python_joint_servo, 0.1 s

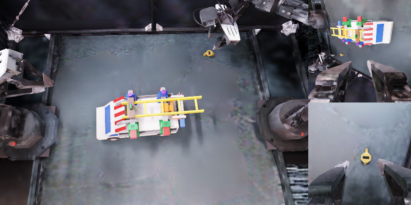R joints -59 5 17 21 62 -77, 296 -214 117, -7 33 -94, 99 17 -1, 43. L joints 0 -45 15 2 85 88, 14 254 380, 3 -58 -82, -3 82 -58, 29. Camera -188 29 822, 34 -2 -94, -3 -100 1
right.servo_j([-1.033, 0.089, 0.297, 0.371, 1.080, -1.349])
right.gripper.move(0.043)
left.servo_j([0.005, -0.792, 0.261, 0.027, 1.479, 1.533])
left.gripper.move(0.029)

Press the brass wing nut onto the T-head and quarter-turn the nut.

right.servo_j([-1.043, 0.116, 0.343, 0.338, 1.020, -1.326])
